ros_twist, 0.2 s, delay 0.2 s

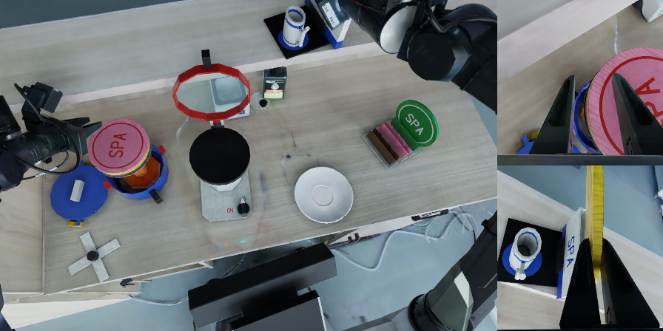R 523 -275 436, 93 -11 -36, 8 -88 48, 6. L 554 209 196, 54 -61 -58, -68 -72 13, 29. Camera 140 0 792, 34 -12 -93, -32 -95 0

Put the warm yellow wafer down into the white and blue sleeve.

right_twist: {linear: {x: -0.002, y: 0.002, z: 0.000}, angular: {x: 0.00, y: 0.00, z: 0.00}}
right_gripper: {position: 0.002}
left_twist: {linear: {x: 0.000, y: 0.000, z: 0.000}, angular: {x: 0.00, y: 0.00, z: 0.00}}
left_gripper: {position: 0.028}
